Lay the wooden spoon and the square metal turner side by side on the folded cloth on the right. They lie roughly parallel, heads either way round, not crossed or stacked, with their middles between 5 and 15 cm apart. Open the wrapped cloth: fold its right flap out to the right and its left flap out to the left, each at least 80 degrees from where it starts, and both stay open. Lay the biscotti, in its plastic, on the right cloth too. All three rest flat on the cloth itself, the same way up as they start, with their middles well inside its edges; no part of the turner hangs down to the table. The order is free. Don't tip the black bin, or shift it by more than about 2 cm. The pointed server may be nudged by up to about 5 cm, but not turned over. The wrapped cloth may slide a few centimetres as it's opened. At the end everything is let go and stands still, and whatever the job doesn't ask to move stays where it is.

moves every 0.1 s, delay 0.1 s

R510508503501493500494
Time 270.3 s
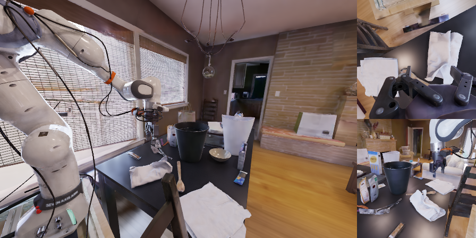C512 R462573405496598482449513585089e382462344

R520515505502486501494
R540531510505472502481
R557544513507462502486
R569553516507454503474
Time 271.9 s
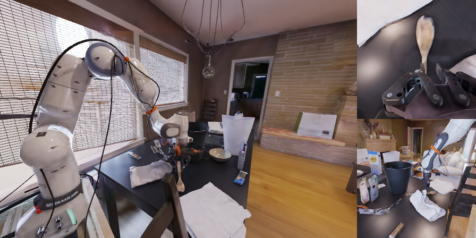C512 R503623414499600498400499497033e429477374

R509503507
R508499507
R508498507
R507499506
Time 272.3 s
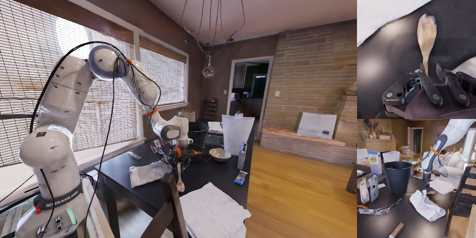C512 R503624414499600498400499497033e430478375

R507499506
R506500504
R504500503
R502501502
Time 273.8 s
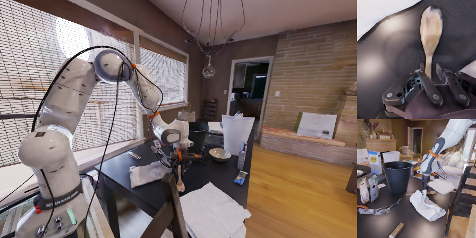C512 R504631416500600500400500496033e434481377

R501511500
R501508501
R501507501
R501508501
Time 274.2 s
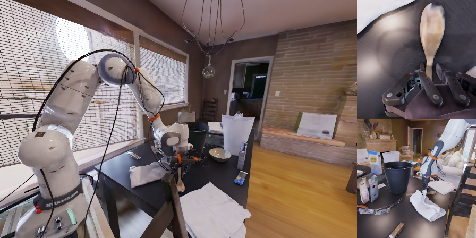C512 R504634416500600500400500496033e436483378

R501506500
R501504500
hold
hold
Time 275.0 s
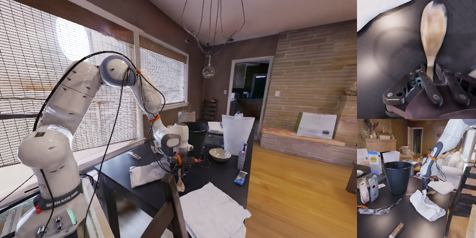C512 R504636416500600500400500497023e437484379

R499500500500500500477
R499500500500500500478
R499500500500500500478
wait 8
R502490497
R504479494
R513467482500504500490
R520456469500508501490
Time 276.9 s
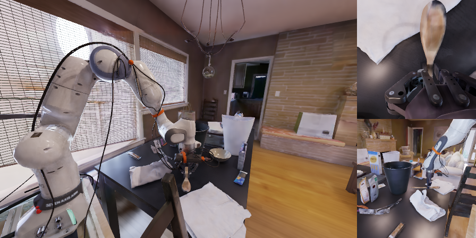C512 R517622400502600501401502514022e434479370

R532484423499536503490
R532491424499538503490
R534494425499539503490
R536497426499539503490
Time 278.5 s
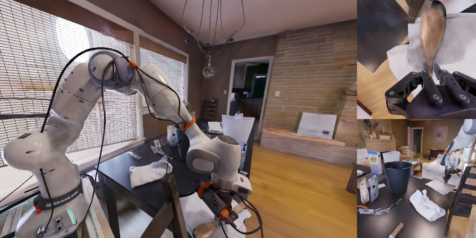C512 R541629343500600500452500588022e450490358

R506504499
R507501499
R506499499
R506498499
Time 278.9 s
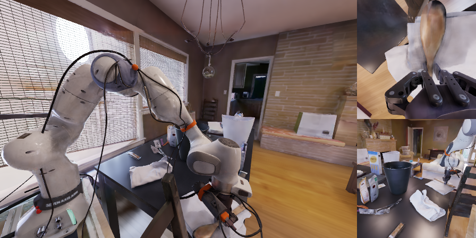C512 R541631343499600500452499588022e451491358

R506498499
R505498500
R504499500
R502500500
hold
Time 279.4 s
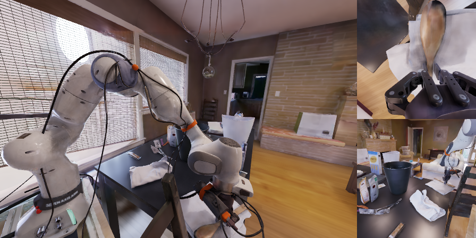C512 R543630343500600500453500588022e451491358

hold
hold
hold
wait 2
R499499500500499500518
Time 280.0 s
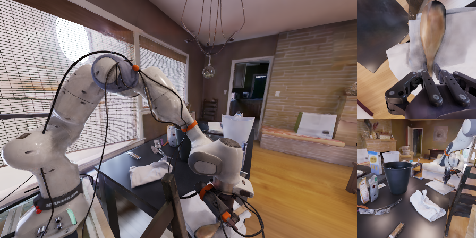C512 R543630343500600500454500589022e452492358

R499499500500499500518
R499499500500499500518
R499499500500499500511
hold
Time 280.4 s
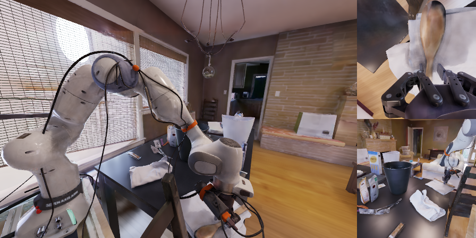C512 R543630343500600500454500589040e452492358

hold
hold
hold
hold
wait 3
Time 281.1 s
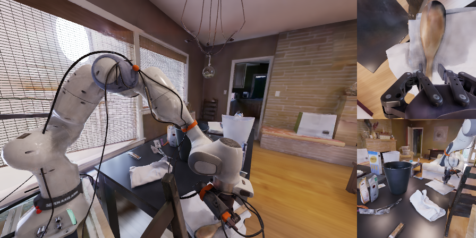C512 R543630343500600500453500588040e451491358

R499486500
R499472500
R499448500
R497428499
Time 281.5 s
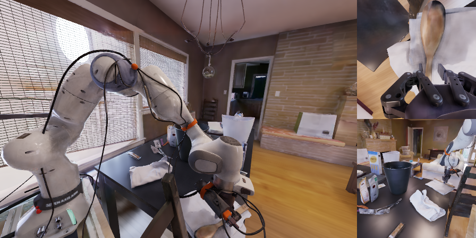C512 R544626344501600501452500588040e449489357

R485424510499499501500
R473429522499497501500
R456451542499492501500
R441472556498488501500
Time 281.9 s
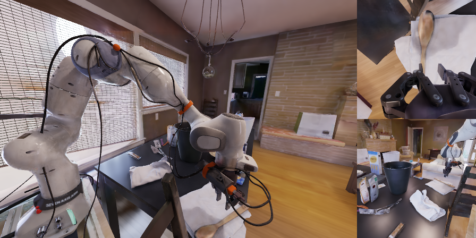C512 R542604348501600501447500585040e439479356

R431486565498485502500
R427492569499483501500
R428492569499483500500
R430491567500483498500
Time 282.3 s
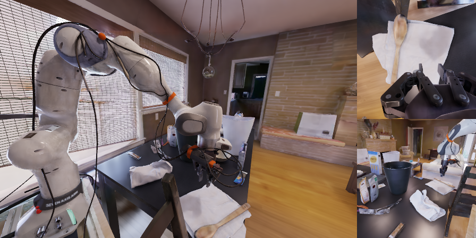C512 R524600369497600500432498573040e426471358

R431489566500483497500
R432489565500483497500
R433489565501483497500
R435490565501483497500
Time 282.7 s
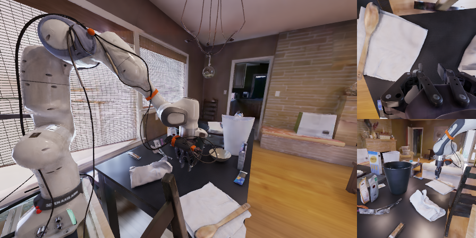C512 R506597391497600499418498557040e414466358

R437491566501483497500
R439493566501483497500
R442495568501483497500
R445497569501483497500
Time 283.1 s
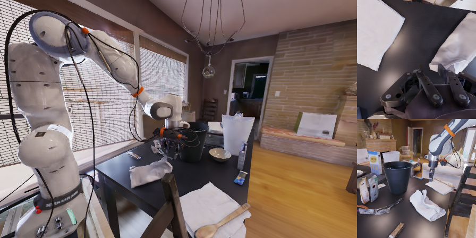C512 R487594413498600500408498539040e406464359

R449499571500482498500
R452501573500482498500
R456503576500481498500
R460504580500481499500
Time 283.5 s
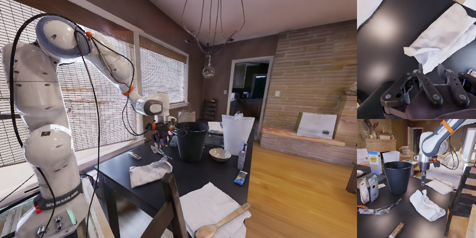C512 R471593435499600500402499518040e403464363

R464508583500481499500
R466511585500481500500
R472514585499481500500
R477516586499480501500
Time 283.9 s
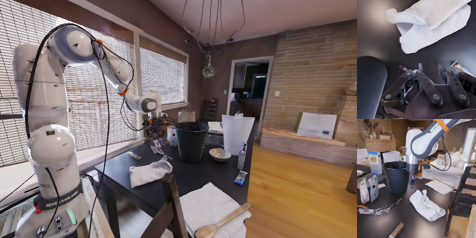C512 R458593459501600502400501496040e405467371

R487519588498480501495
R496522591498481501495
R507526592497481501490
R515531591497481501495
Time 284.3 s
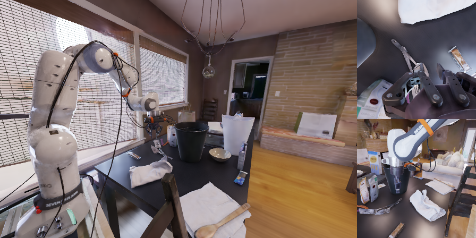C512 R454595484501600502403502475034e412474385

R518536581497484501493
R517541571498486501500
R513549553498491501500
R508554540498495501500
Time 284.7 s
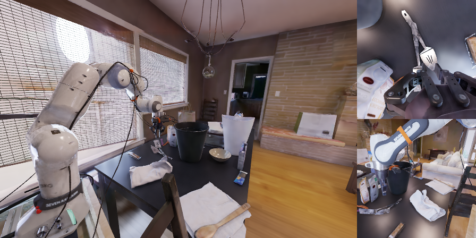C512 R459603503500600502408501461027e420487399

R504553525498497500500
R501549517
R500538513
R500529512
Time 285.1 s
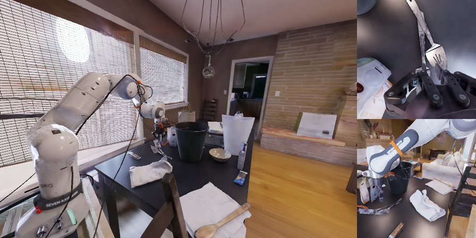C512 R460616507498600500409498459027e425497406

R500519511
R500513510
R500509509
R500509508
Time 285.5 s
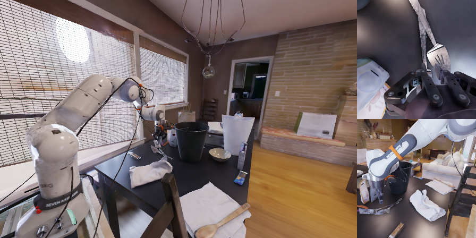C512 R460619508498600500409498459027e425499408

R500509507
R501508504
R501505502
R502501500
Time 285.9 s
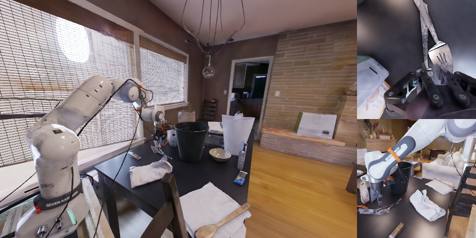C512 R460621510500600500409500458027e424501409

R502499499
R501498499
R500498499
R499498499
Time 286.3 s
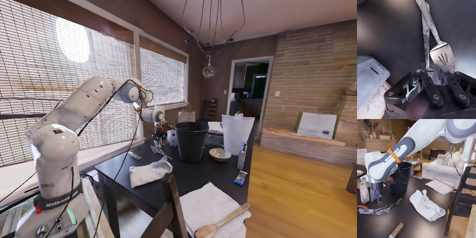C512 R460621510500600500409500458027e424501409

R498499498
R498499498
R498499498
R498499498
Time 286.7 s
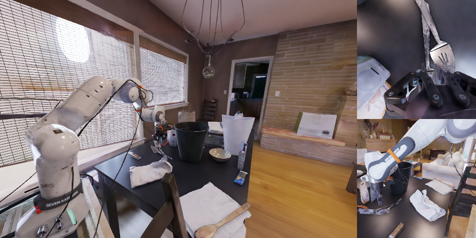C512 R461621510500600500409500459027e424501410

R498499498
R496508503499495501494
R494517508499491501494
R494526508499491501495
R496532509500493501500
R499530508501495501500
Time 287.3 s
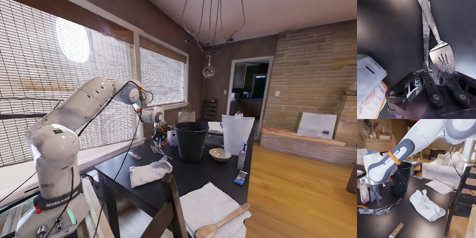C512 R459626510501600499411500454021e425503411

R501526508501497501500
R502520508501497501500
R503515508
R503510508
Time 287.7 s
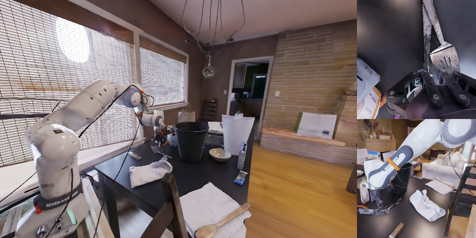C512 R458632510500600498412499453021e426507413

R503507507
R502506507502498500479
R502505506502498500479
R502505505501498500481
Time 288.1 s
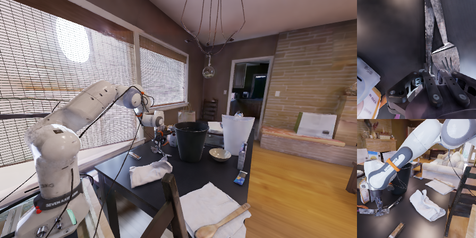C512 R459633511500600500412500452011e426508413

R501504503500499500489
R500504502500499500489
R500504501500499500489
R499504500
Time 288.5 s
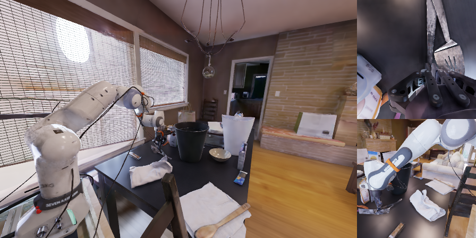C512 R459633512500600500413500451011e426509413

R499504500
R499504499
R499504499
R499504499
R499504499
R499504499
R499504499
R499504499
R499504499
R499504499
R499504499
R499504499
R499504499
R499504499
R499504499
R499504499
R497501504
R494499509
R490498516
R487497521
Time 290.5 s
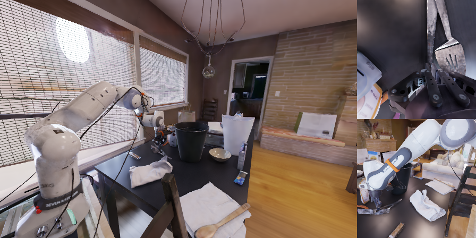C512 R459633514501600501413501450011e425510414

R485497524
R484497527
R486489523498503501490
R489482519498503501490
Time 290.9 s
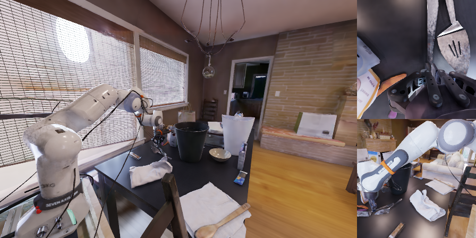C512 R455633521501600501414501449011e424514417

R494472511498503501490
R498463504498504501490
R500462500498504501490
R500464497498504502490
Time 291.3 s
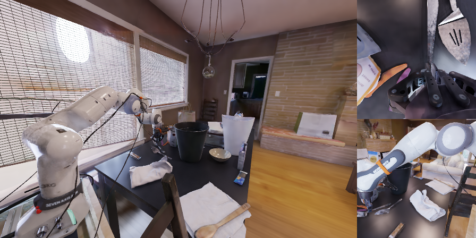C512 R453629526501600501414502449011e422516419

R498470494498503502490
R496475493498503502490
R495479492498503502490
R495480492498503502490
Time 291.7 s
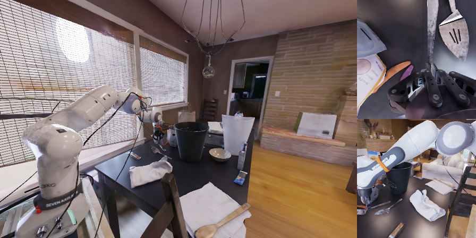C512 R454626526502600501414502449011e422516419

R495480492498503502490
R495480492498503502490
R496482493499503502490
R496486494
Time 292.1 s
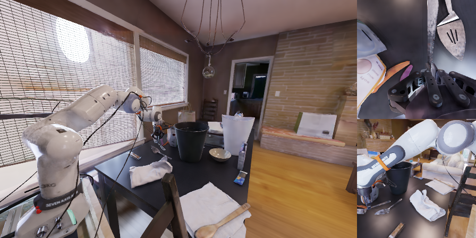C512 R454623526502600500413501450010e422514418

R497493494
R498500494
R498504496
R499504498
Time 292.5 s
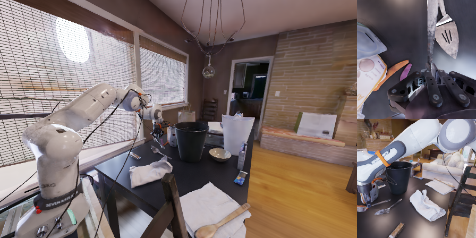C512 R453621524500600499412500452010e422512417

R499502501
R500500503
R501499504
R501499504
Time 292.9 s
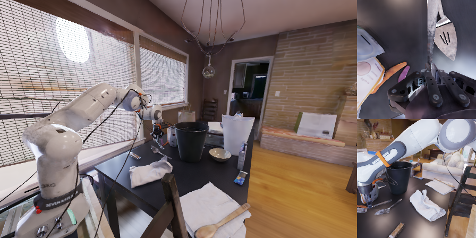C512 R452621524500600499412499452010e422512417

R501500504
R501500503
R501501502
hold
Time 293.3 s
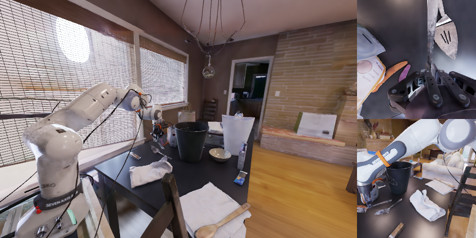C512 R453621524500600500412500452010e422511417

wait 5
R499491494
R497481487
R495464472
R493448458
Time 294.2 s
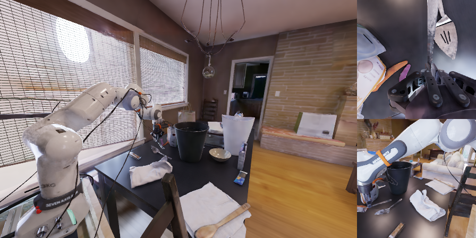C512 R453619523500600500412500452010e422507414

R496446441499501500490
R499450427499502500490
R504463413499503500490
R508474404499504500490
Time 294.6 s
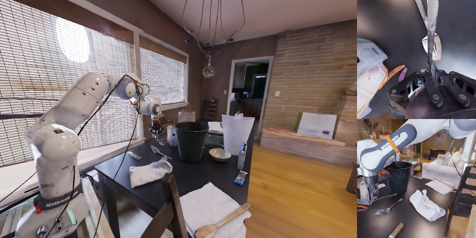C512 R454605508500600500411500455010e420492403

R509481399499504500490
R509483399500504500490
R509482401500504500490
R510480404501504499490
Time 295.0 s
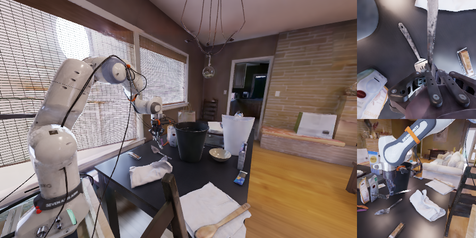C512 R459601481499600499408498461010e416477387

R514480408501504499490
R518481411501504498490
R524483414501507498490
R529485418501510498490
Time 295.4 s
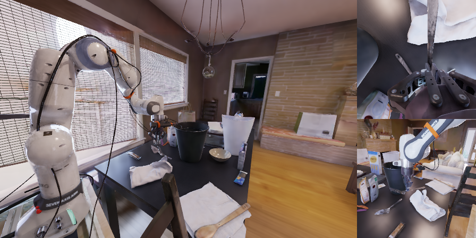C512 R465598454499600499405498468010e410468373

R536488423502514499490
R541490427502516499490
R546492430502517499490
R550494433501517499490
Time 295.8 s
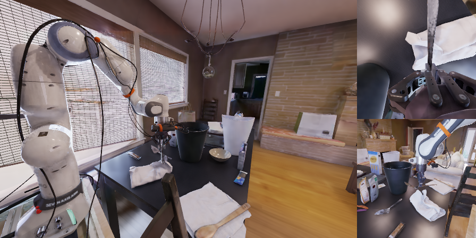C512 R477596429499600499401499486010e406465363

R553496437501517499490
R556498441501518499490
R560502444501520499490
R563505448501522499490
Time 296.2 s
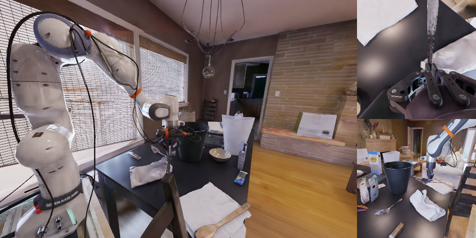C512 R492596408500600500400500508010e408465359

R569510453500526500490
R575514457500529500490
R581519461500531500490
R584522463499532501490
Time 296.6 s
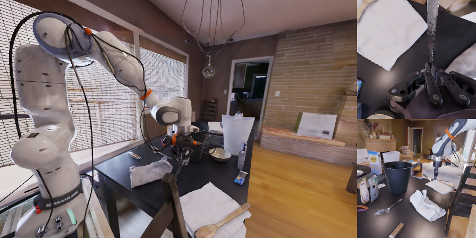C512 R509599390501600501407500536010e416467358

R586525463499533501490
R588526463499533501490
R582525466499532501490
R576525469499530502490
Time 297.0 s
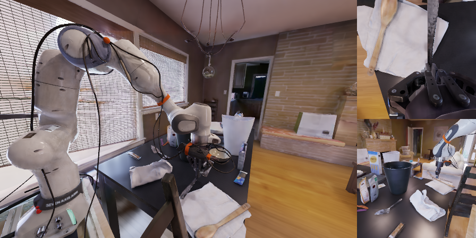C512 R531605376502600501425501567010e431475360

R563526477499525503490
R554528482499520503490
R539533491499512503490
R528538497499506503490
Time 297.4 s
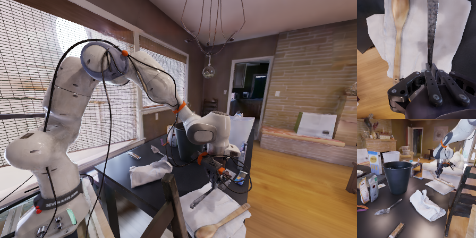C512 R545613368502600501443501582010e443484361

R519536501499502503490
R515532504
R514524505
R514518505
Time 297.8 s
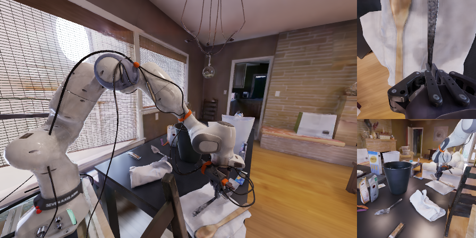C512 R547623367499600500445500583010e449490363

R513514506
R513512506
R512509506
R512506506
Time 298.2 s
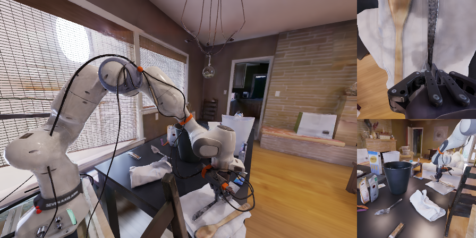C512 R547626366499600499445500584010e451492363

R512504506
R512503506
R511503506
R511503506
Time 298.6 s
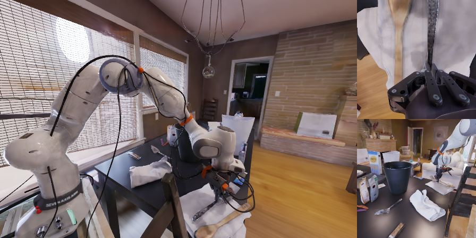C512 R548626367500600500445500584010e451493363

R509503505
R506503503
R503502502
hold
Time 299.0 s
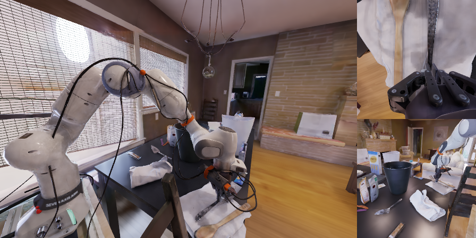C512 R551627368500600500445500583010e453494363

R498499500
R497498500
R496498500
R496498500
